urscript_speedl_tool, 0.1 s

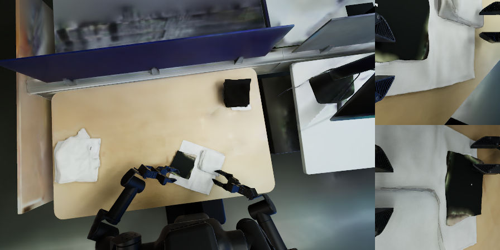R 180 1092 -232, -71 67 24, 32 1 95, 50. L -84 1104 -241, 70 66 -26, -35 0 -94, 49. Camera 1131, -1 100 10, 100 1 0

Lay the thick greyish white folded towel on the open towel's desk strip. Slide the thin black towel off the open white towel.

speedl(in_tool([-0.015, 0.006, 0.018, 0.00, 0.00, 0.00]), a=5) # right
rq_move(140) # right
speedl(in_tool([0.000, 0.000, 0.000, 0.00, 0.00, 0.00]), a=5) # left
rq_move(140) # left
